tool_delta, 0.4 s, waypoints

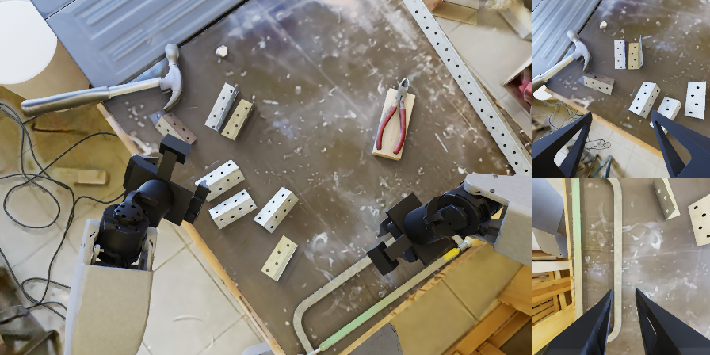R 221 851 39, -30 93 -20, -57 0 82, 34. L -149 825 154, 22 81 54, 89 6 -44, 89. Camera 914, 0 98 18, 100 0 0

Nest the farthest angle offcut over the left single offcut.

R477500460500500502508 L521467528494477517500
